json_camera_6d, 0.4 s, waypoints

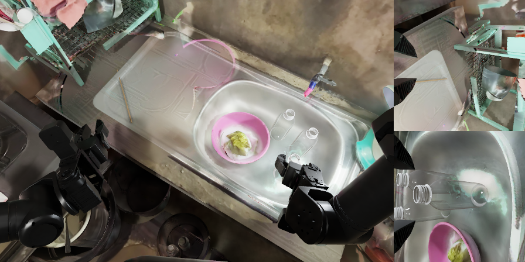R 293 92 833, 24 -24 94, -94 -31 16, 70. L -283 -10 773, -17 -55 82, 93 -37 -6, 30. Camera 986, 0 -43 -90
{"right": {"position": [0.293, 0.092, 0.833], "rotation": [-0.258, 0.919, 0.296, -0.936, -0.314, 0.158], "gripper": 0.070}, "left": {"position": [-0.283, -0.010, 0.773], "rotation": [-0.332, -0.751, -0.571, 0.928, -0.368, -0.055], "gripper": 0.030}}

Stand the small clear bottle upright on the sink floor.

{"right": {"position": [0.279, 0.096, 0.759], "rotation": [-0.257, 0.919, 0.298, -0.937, -0.312, 0.157], "gripper": 0.070}, "left": {"position": [-0.283, -0.010, 0.773], "rotation": [-0.332, -0.751, -0.571, 0.928, -0.369, -0.055], "gripper": 0.030}}
